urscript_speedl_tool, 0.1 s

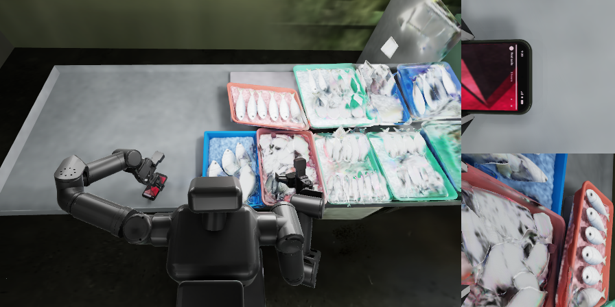R 289 1079 538, -23 59 77, 96 2 27, 107. L -379 1197 498, 0 100 0, 93 0 -37, 74. Camera 1248, 1 86 51, 100 -2 0

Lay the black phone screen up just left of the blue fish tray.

speedl(in_tool([0.000, 0.000, 0.000, 0.00, 0.00, 0.00]), a=5) # right
rq_move(0) # right
speedl(in_tool([0.051, 0.096, 0.019, 0.02, 0.02, -0.28]), a=5) # left
rq_move(124) # left
